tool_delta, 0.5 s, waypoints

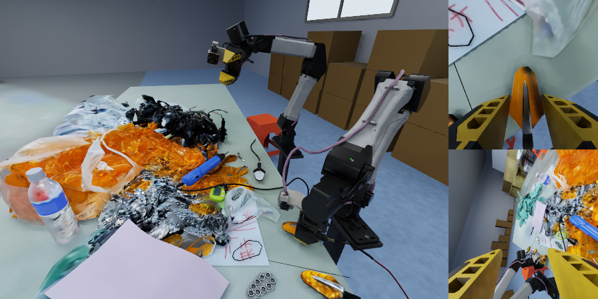R 0 110 748, -44 26 -86, -21 90 38, 68. L 210 477 401, -28 94 18, 44 -5 90, 48. Camera 503, 0 49 87, 100 1 0

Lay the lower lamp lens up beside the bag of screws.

R500500500501500499501 L506487504505505498489
